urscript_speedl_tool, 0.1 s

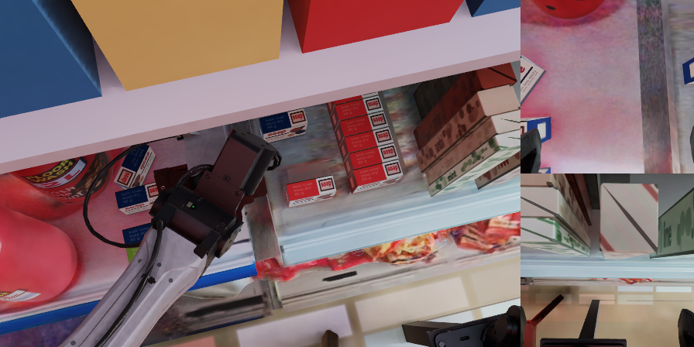R 375 581 151, -10 90 43, 97 0 22, 98. L -75 773 203, -14 84 53, 97 1 23, 97. Camera 885, 0 97 25, 100 0 0

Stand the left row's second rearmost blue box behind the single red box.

speedl(in_tool([0.000, 0.000, 0.000, 0.00, 0.00, 0.00]), a=5) # right
rq_move(0) # right
speedl(in_tool([-0.026, -0.081, -0.014, 0.02, 0.04, -0.01]), a=5) # left
rq_move(1) # left
